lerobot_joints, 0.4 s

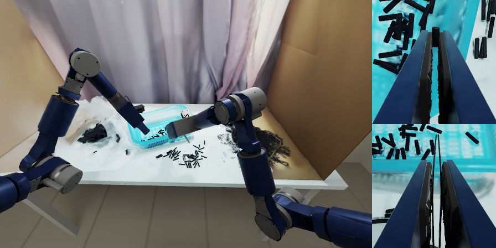R joints -53 116 64 -101 -9 100 4, 568 19 121, 63 31 -71, 43 -90 0, 5. L joints -145 -95 117 -87 -41 115 3, 582 162 101, 13 -38 -92, -79 -59 13, 3. Torso joints 342. Base. Head 0 40. Camera 115 1 522, 77 0 -64, 0 -100 0
{"right_j1.pos": -53.1, "right_j2.pos": 115.9, "right_j3.pos": 64.1, "right_j4.pos": -100.6, "right_j5.pos": -9.3, "right_j6.pos": 99.7, "right_j7.pos": 3.7, "right_grip.pos": 6, "left_j1.pos": -144.9, "left_j2.pos": -95.0, "left_j3.pos": 116.9, "left_j4.pos": -86.7, "left_j5.pos": -40.5, "left_j6.pos": 114.7, "left_j7.pos": 3.5, "left_grip.pos": 3, "t1.pos": 341.9, "forward.pos": 0.0, "left.pos": 0.0, "turn_left.pos": 0.0, "pan.pos": 0.0, "tilt.pos": 40.0}

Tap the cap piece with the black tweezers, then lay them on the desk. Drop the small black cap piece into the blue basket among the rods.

{"right_j1.pos": -50.8, "right_j2.pos": 115.4, "right_j3.pos": 67.6, "right_j4.pos": -95.0, "right_j5.pos": -3.6, "right_j6.pos": 95.6, "right_j7.pos": -2.2, "right_grip.pos": 0, "left_j1.pos": -144.4, "left_j2.pos": -93.9, "left_j3.pos": 114.7, "left_j4.pos": -84.4, "left_j5.pos": -41.5, "left_j6.pos": 110.7, "left_j7.pos": 7.7, "left_grip.pos": 0, "t1.pos": 341.9, "forward.pos": -0.1, "left.pos": 0.2, "turn_left.pos": 0.0, "pan.pos": 0.0, "tilt.pos": 39.9}
